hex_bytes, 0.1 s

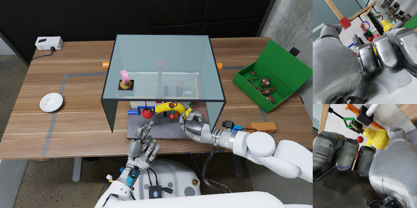R 137 689 364, -7 20 98, 100 -2 7, 37, tips -64 -142 230, -63 -190 231, -28 -145 132, -7 -147 129, 13 -153 122. L -25 625 289, 48 -68 55, 49 73 48, 29, tips -67 148 218, -67 186 219, -33 152 123, -12 153 120, 8 160 113. Camera 868, 0 86 51, 100 0 0

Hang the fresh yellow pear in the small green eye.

7E2801801800800800FFF800800800800800800800800800800800800800800800800800800800800800ACA800800800800800800800800800800800800800800800
